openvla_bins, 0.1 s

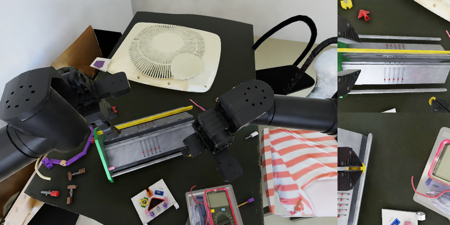R 71 138 677, -13 37 92, -86 42 -29, 5. L -174 38 607, 10 34 93, 33 88 -35, 50. Camera 750, 0 -58 -82

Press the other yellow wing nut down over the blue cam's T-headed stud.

123 133 125 128 121 120 0 123 120 136 131 123 123 119
